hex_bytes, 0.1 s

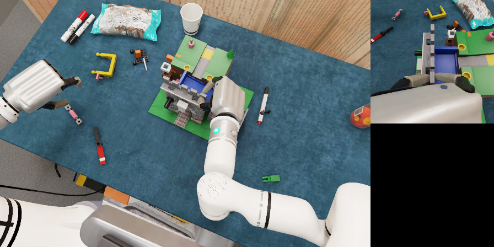R 45 595 263, -63 71 32, 45 -1 89, 6, tips -4 81 122, -1 113 128, -9 86 77, -27 86 72, -46 90 69. L -294 581 263, 28 93 25, 69 -38 62, 47, tips -2 62 136, -1 131 143, 10 86 85, 28 87 81, 46 93 78. Camera 767, 0 95 30, 100 0 0

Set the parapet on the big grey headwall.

7E67FC8057FE7F57F7FFF8008008008008008008008008008008008008008008008008008008008008006D2800800800800800800800800800800800800800800800
